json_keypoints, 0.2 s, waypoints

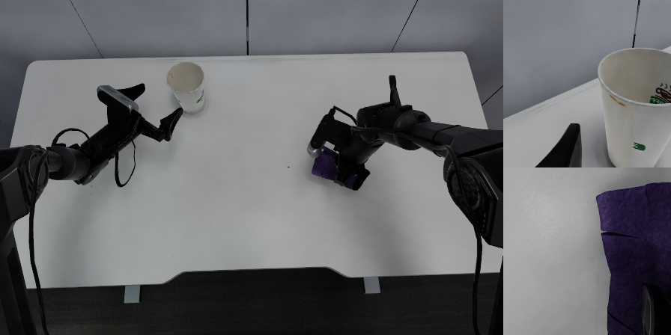R 394 -192 86, 6 5 -100, 87 -49 3, 16. L 537 207 130, 77 -58 -25, -60 -80 2, 99. Camera 88 17 858, 36 -1 -93, -3 -100 0
{"right": {"points": [386.5, -198.0, 205.6, 377.9, -183.6, 85.4, 409.3, -201.4, 86.4]}, "left": {"points": [444.6, 277.3, 160.1, 501.8, 159.5, 131.3, 573.1, 255.2, 129.1]}}

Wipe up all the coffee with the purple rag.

{"right": {"points": [361.3, -223.6, 203.7, 359.0, -218.0, 83.4, 378.0, -224.0, 84.4]}, "left": {"points": [444.7, 277.2, 159.8, 501.9, 159.3, 131.1, 573.3, 255.3, 128.8]}}
